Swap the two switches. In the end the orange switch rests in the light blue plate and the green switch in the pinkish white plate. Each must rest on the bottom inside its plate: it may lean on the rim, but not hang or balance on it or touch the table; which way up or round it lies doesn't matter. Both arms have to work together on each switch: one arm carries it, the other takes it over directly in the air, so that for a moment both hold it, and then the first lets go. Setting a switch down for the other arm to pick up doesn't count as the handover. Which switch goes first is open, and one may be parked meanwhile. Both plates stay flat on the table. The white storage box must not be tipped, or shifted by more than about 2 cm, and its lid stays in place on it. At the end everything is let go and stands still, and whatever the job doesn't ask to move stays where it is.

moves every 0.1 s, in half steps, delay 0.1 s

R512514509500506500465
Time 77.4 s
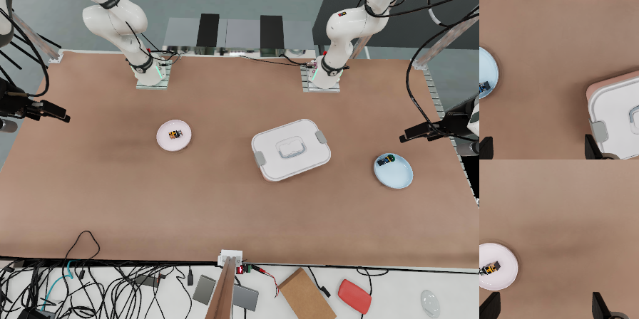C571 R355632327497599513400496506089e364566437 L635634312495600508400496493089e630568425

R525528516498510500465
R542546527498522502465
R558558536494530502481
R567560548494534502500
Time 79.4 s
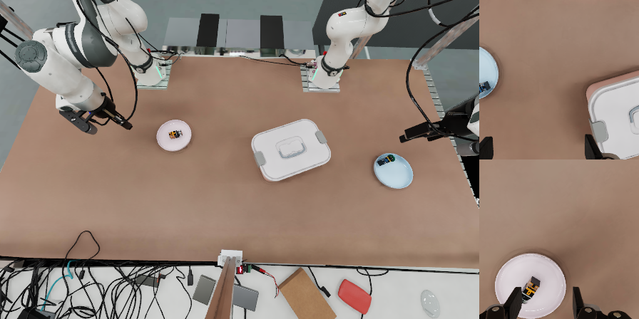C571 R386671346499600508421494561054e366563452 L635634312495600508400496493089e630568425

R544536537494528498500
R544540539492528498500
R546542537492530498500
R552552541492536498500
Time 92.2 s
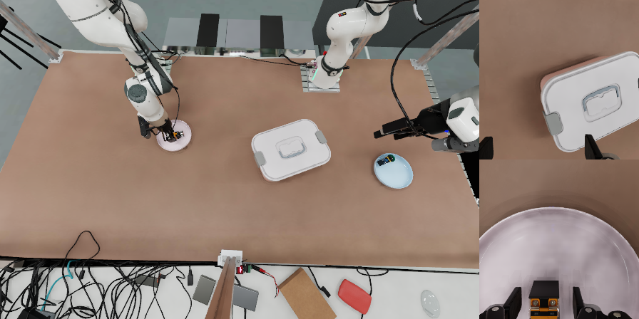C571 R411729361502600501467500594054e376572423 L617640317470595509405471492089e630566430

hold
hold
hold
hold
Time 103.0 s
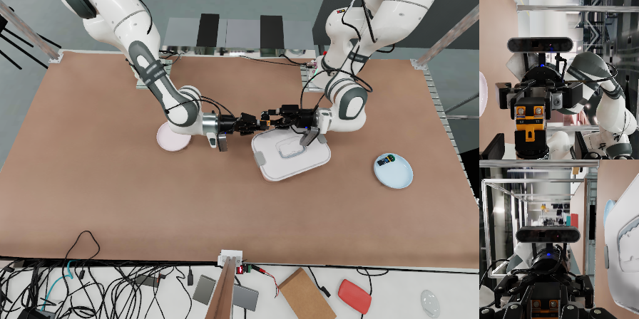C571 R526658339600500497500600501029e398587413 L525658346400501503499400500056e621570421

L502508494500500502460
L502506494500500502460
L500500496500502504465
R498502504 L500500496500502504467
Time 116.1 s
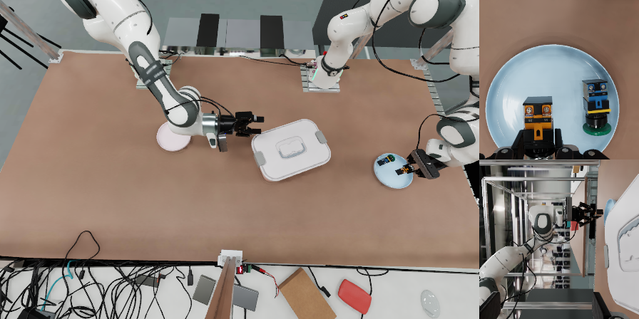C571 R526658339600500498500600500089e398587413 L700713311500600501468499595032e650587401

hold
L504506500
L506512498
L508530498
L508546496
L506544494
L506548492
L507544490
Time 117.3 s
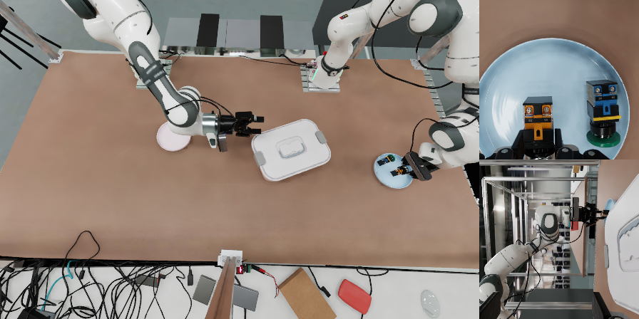C571 R526658339600500498500600500089e398587413 L701722311500600502468498595032e652591398

L504528492
L504526492
L504524492
L504524492
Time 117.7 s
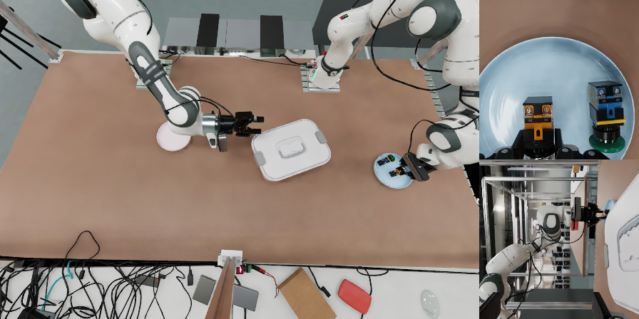C571 R526659339600500498500600500089e398587413 L701725311500600502468498595032e653593398

L504518492
L504514494
L504512494
L504510494
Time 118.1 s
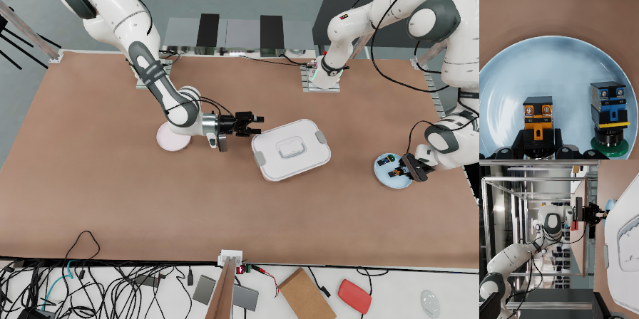C571 R526659339600500498500600500089e398587413 L701726311500600501468499595032e653593397

L504510494
L502510494
L502508494
L502506494
L500504496
hold
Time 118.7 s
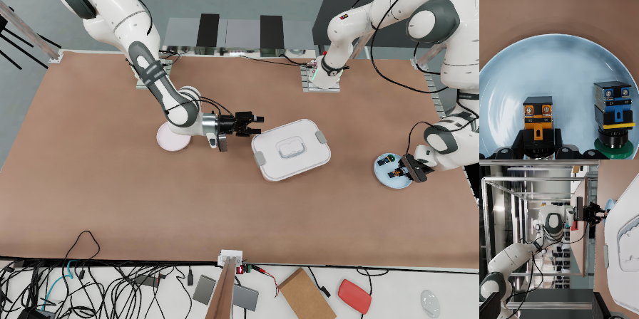C571 R526659339600500498500600500089e398587413 L701727310500600501468499595032e653594396

hold
hold
hold
L498498502498500502523
L498498502498500502523
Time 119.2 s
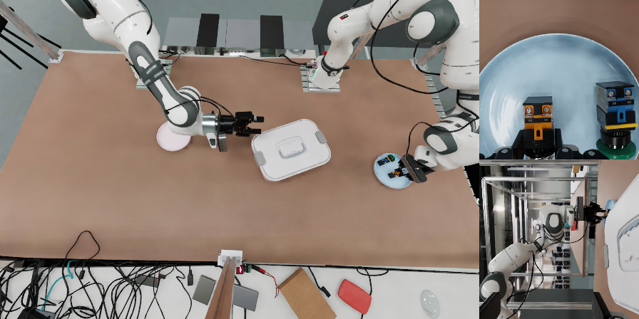C571 R526658339600500498500600500089e398587413 L701728310500600501468499595032e653594396

L498498502498500502523
L498498502500500502515
L496498504
L496498502
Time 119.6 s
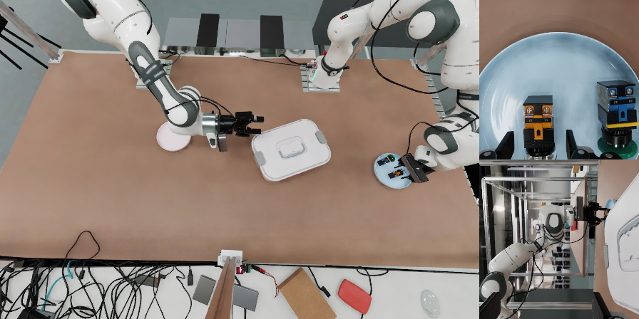C571 R526658339600500498500600500089e398587413 L702727310500600501468500595055e653594396

L496498504
L496498504
L498498504
L498498504
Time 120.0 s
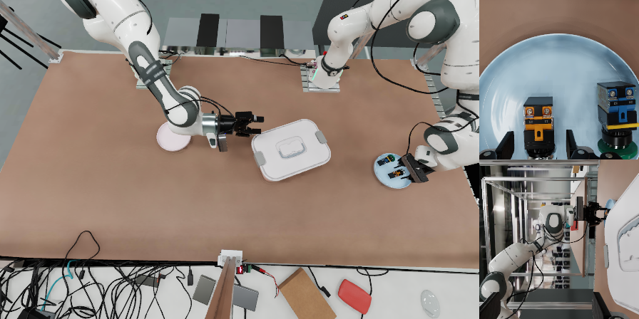C571 R526658339600500498500600500089e398587413 L701727310500600500468500595055e653594396

L498498504
L498498504
L498484504
L498470504
L496440508
L491414510
L474406525500498500500
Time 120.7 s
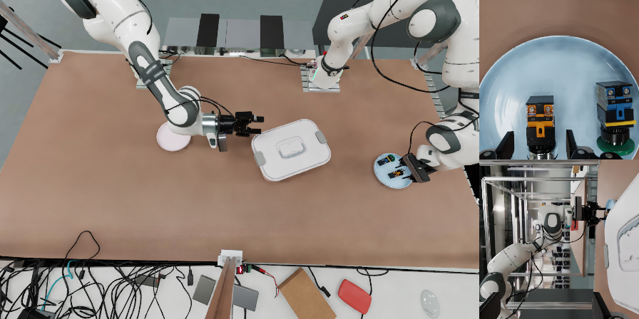C571 R526658339600500498500600500089e398587413 L701723309499600500468500595055e653592398

L459408542500496500500
L438436562502494498500
L421458577502490498500
L436480564504490498500
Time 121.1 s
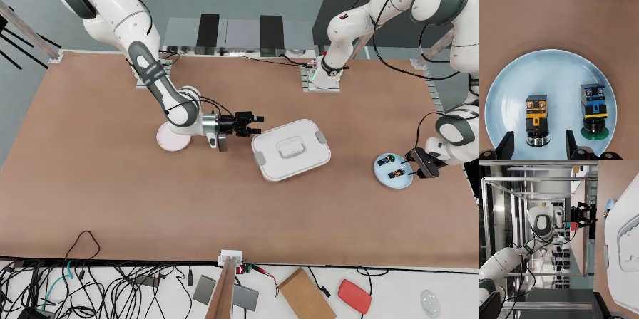C571 R526658339600500498500600500089e398587413 L695712314498600500467500595055e649584404

L438502562502490496500
L445518557500490496500
L461520544498492494500
L472534532498492494500
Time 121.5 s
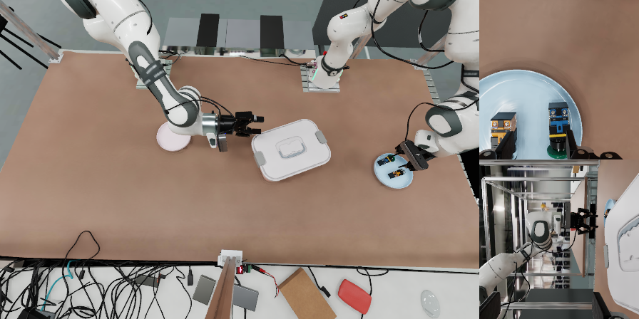C571 R526658339600500498500600500089e398587413 L686713322497600501465498594055e646579409

L485538521498494494500
L491540513498494494500
L496540508498494494500
L498538500498494494500
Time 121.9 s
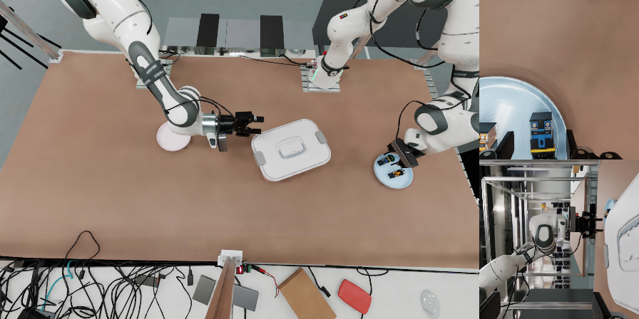C571 R526658339600500498500600500089e398587413 L684718325498600501464498593055e645579409

L500538496498494496500
L502536492498496496500
L502534492498496496500
L502528492498496496500
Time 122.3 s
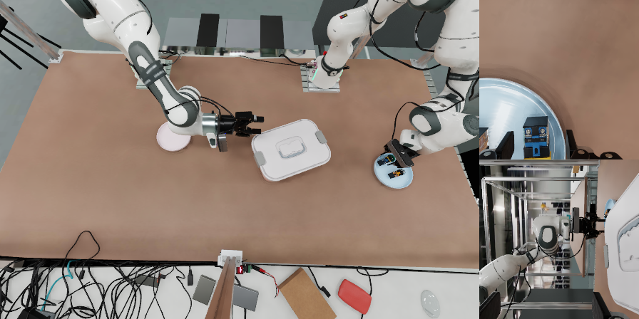C571 R526658339600500498500600500089e398587413 L684722326498600501464498593055e646580408

L504528492498494496500
L505526490498494496500
L505522490498494496500
L505518490498496496500
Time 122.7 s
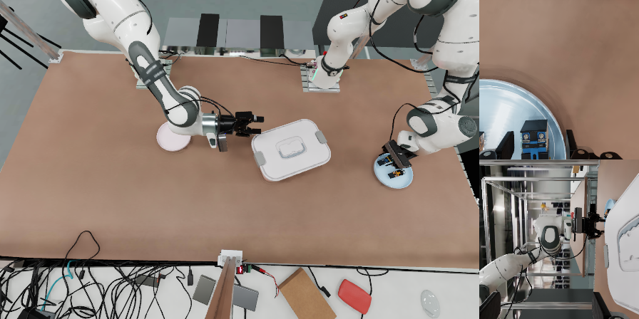C571 R526658339600500498500600500089e398587413 L684725326498600501464498593055e646581407

L505514490498496496500
L505512490498496496500
L505510490498496496500
L505510490498496496500
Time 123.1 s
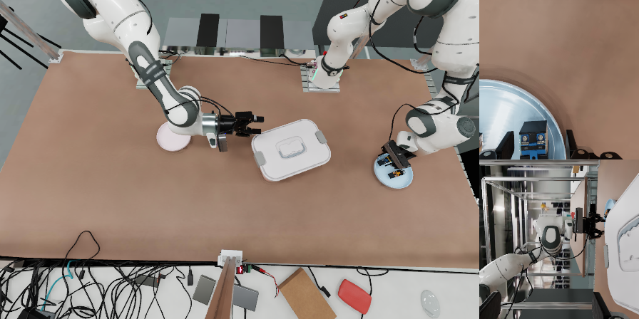C571 R526658339600500498500600500089e398587413 L684725326498600501464499593055e646582406

L502510492
L502508494
L502504496
L504500496
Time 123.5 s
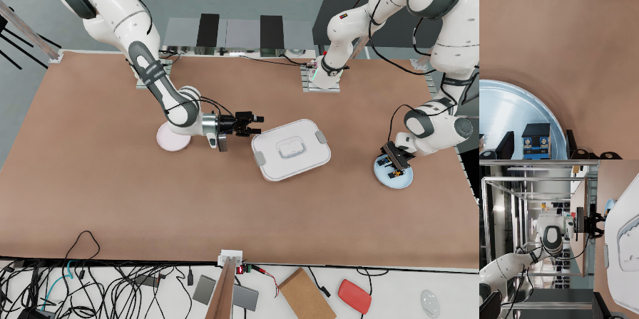C571 R526658339600500498500600500089e398587413 L683727325499600500462500593055e646582405

L504498496
L504496498
L504498498
hold
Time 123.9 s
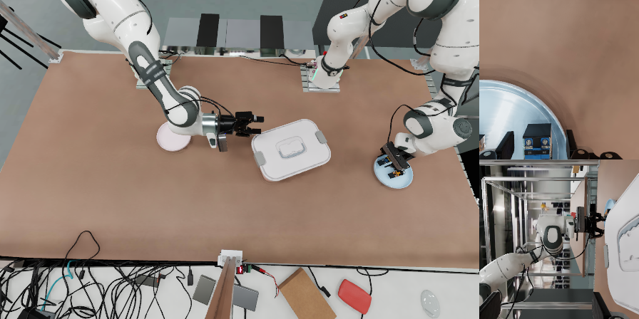C571 R526658339600500498500600500089e398587413 L684726325500600500462500593055e646583405

hold
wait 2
L502500502500500500460
L502500502500500500460
L500500502500500500460
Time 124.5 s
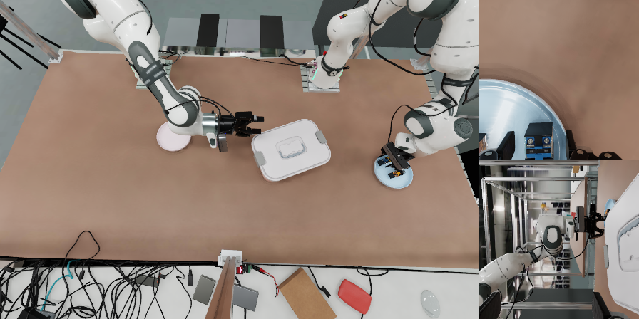C571 R526658339600500498500600500089e398587413 L684726324500600500462500593037e646583405

L500500502500500500464
L500500502500500500472
L500500502500500500472
L500500502500500500472
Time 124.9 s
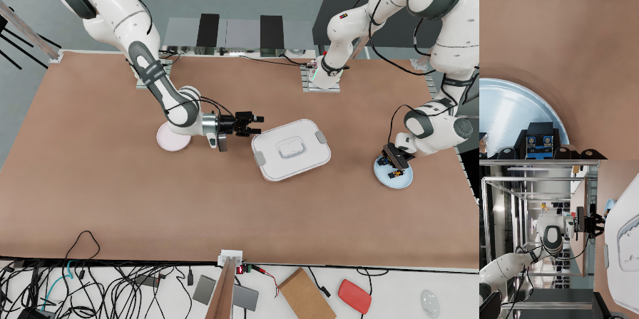C571 R526658339600500498500600500089e398587413 L684726324500600500462500593029e646582406

L498500500
L498500500
L498500502
L500500502
L498480502
L498458502
L488412501506494508490
L478368505511490515490
L449342507517484525490
L423334507520478533490
L391354508520474539490
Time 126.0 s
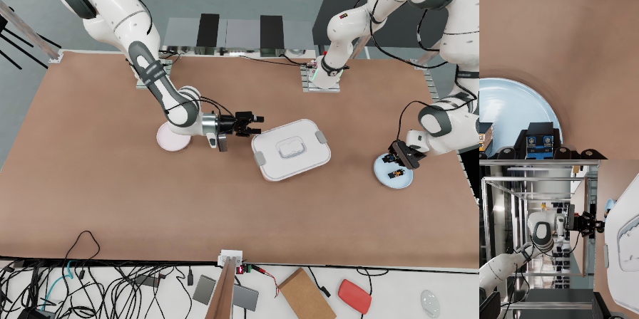C571 R526658339600500498500600500089e398587413 L680709325492599509457489590029e644578410

L371376506522474541490
L372410504520476539490
L382430501518478535490
L392442500514480533490
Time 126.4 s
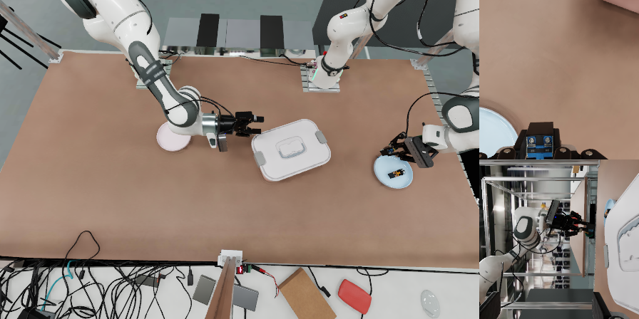C571 R526658339600500498500600500089e398587413 L663694327474595518449471581029e642575414

L420454499508486527490
L420454499509486525490
L414452499510484527490
L400446498512484531490
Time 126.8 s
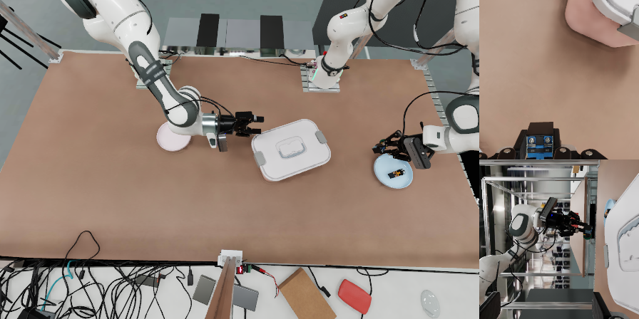C571 R526658339600500498500600500089e398587413 L652690327462590522447460575029e642575414

L420452497509488525490
L418452495511488525490
L412452497510484527490
L398448496512482531490
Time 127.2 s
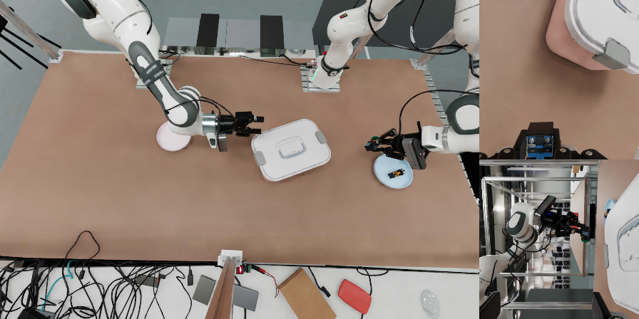C571 R526658339600500498500600500089e398587413 L641685328452584525447450568029e641575414

L418456495509486525490
L416456497511488525490
L410454497512486527490
L398450498514484531490
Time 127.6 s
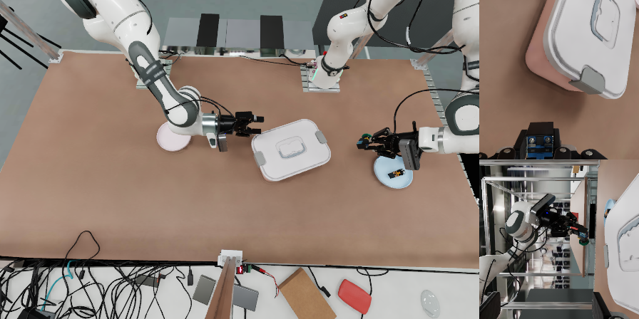C571 R526658339600500498500600500089e398587413 L630681329442577526448440561029e640575414

L418458495509488525490
L416460495509486525490
L410460497510484527490
L398456502514482531490
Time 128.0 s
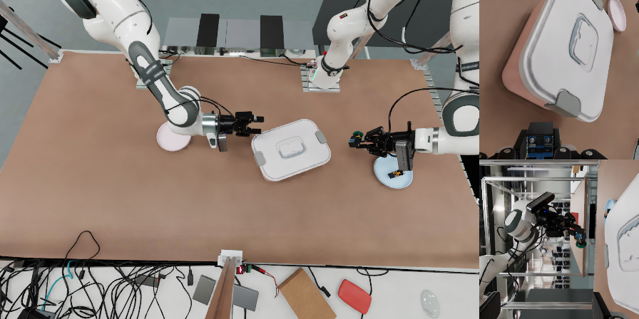C571 R526658339600500498500600500089e398587413 L619677328433570526450432553029e640575413

L416464505511488525490
L414466505511488525490
L408462504512484527490
L397458506514482531490
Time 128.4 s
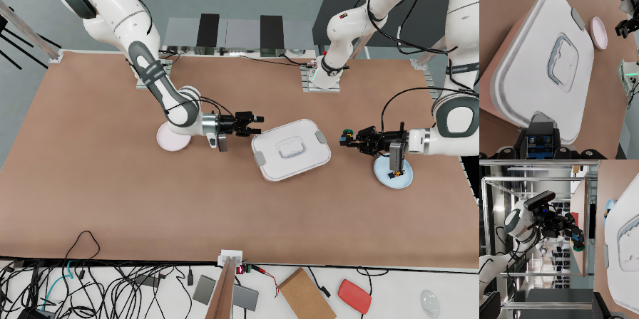C571 R526658339600500498500600500089e398587413 L607674328425561526454424545029e639575413

L417464507510486527490
L417464507510486527490
L411460507512484527490
L399456506514482529490
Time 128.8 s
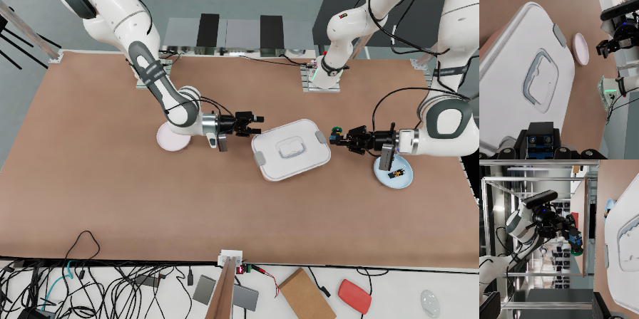C571 R526658339600500498500600500089e398587413 L595671329417551525459416536029e638575413

L419462507511486525490
L417462507511486525490
L414458505510482527490
L404456504512480529490
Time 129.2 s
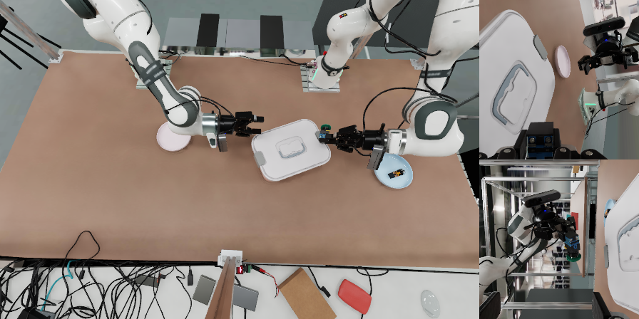C571 R526658339600500498500600500089e398587413 L583668329411540523467410528029e636575413

L422464505511484523490
L422466505511484521490
L416464501511480523490
L406464498513478525490
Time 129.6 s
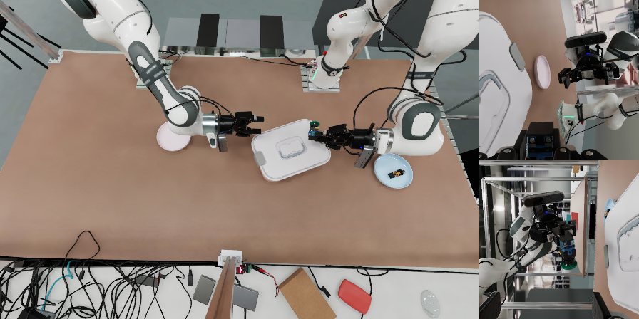C571 R526658339600500498500600500089e398587413 L571665330406528520476405519029e635575412

L424470501509482519490
L424474501509482519490
L420470499511478521490
L410470499513476523490
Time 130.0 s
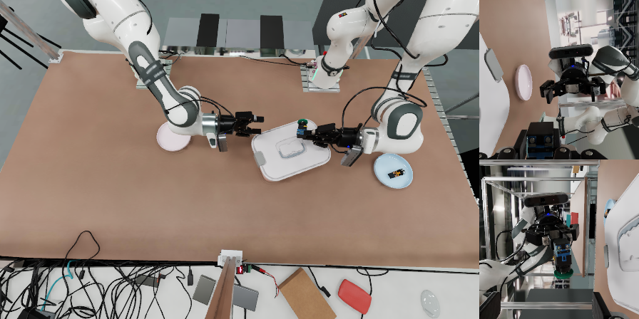C571 R526658339600500498500600500089e398587413 L559662330403517515485402511029e633575412

L428476500511480519490
L426478502511482517490
L422478497511482517490
L416478495511482519490
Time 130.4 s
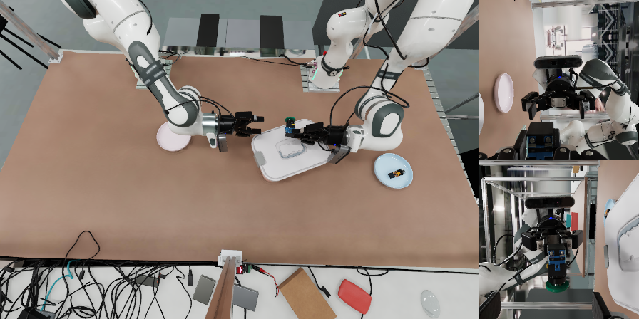C571 R526658339600500498500600500089e398587413 L547660331401508509493400504029e630575412

L428482496507484514490
L436486494505488510490
L446488491502490508490
L453488489500490506490
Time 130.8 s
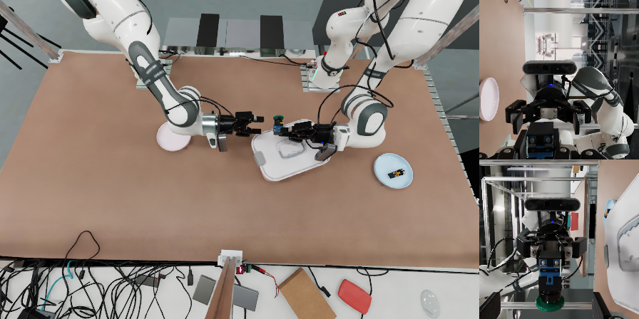C571 R526658339600500498500600500089e398587413 L537660332400502506497400500029e628575411

L459488488500490506490
L463488488498492506490
L469488486498492504490
L473488484498492504490
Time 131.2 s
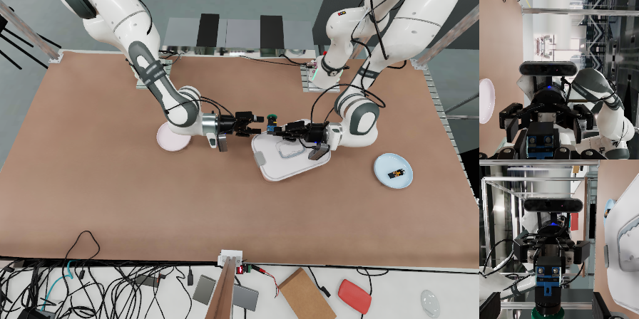C571 R526658339600500498500600500089e398587413 L532660333400502506498400498029e626575411

L475488482498492504490
L473486482498492506490
L473486482498492506490
L477486481496492506490
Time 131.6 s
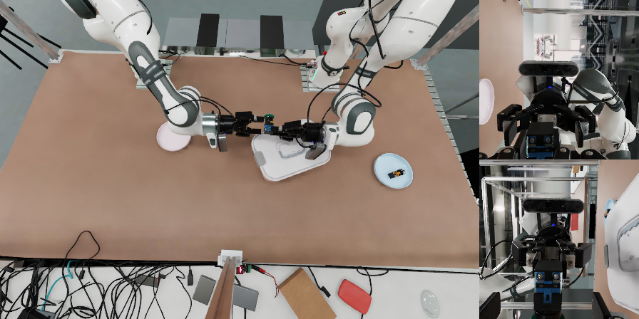C571 R526658339600500498500600500089e398587413 L529660333400502505498400498029e626575411

L483486481496492504490
L487486479496492504490
L489486479496492506490
L491484479496492506490
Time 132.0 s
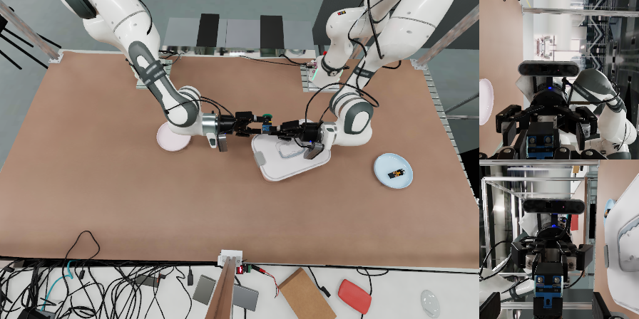C571 R526658339600500498500600500089e398587413 L528660333400502505498400498029e625576411

L491484479496494506490
L493488484496494504490
L495492488496496502490
L500498494
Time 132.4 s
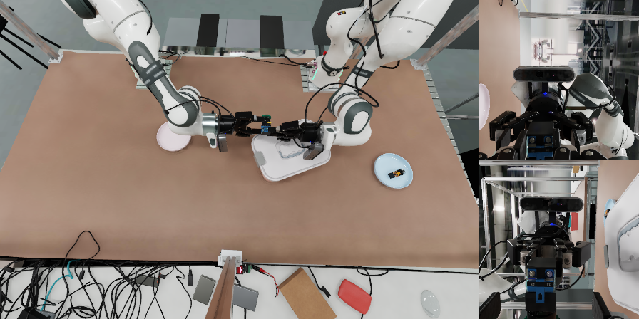C571 R526658339600500498500600500089e398587413 L526658331400500502500400499029e625576411

L502500496
L504500498
hold
hold
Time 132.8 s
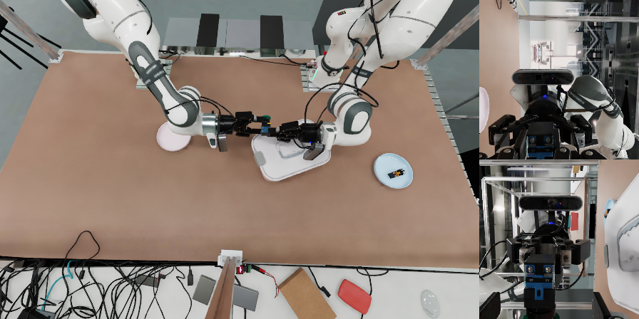C571 R526658339600500498500600500089e398587413 L527658330400500501500400499029e625576411

hold
hold
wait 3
R502494498500500500460
R504488496500500500460
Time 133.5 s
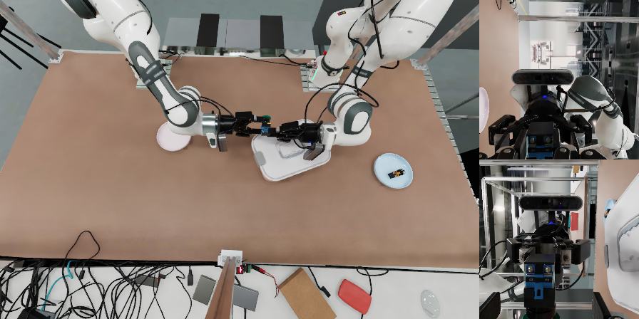C571 R526658339600500498500600500089e398587413 L527658331400500502500400499029e625576411

R504490496500500500460
R502492496500500500460
R502496496502500500460
R502500496502500500460
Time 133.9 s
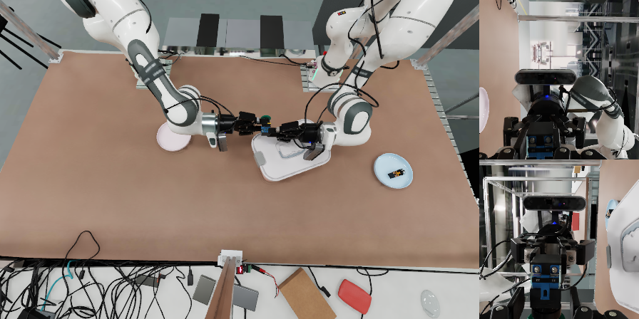C571 R526657339600500498500600499036e398586413 L527658331400500502500400499029e625576411

R502502496502500500464
R504500498502500500471
R504500498502500500471
R504500498502500500471
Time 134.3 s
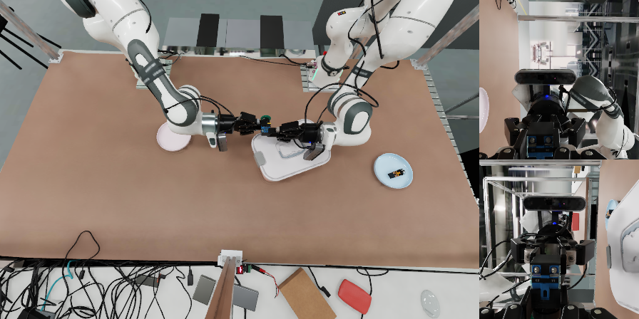C571 R526657338600500498500600500030e398586413 L527658331400500501500400500029e625576411

R504500498
R504500498
R504500498
R504500498
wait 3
L500500502500502500540
L500500502500502500540
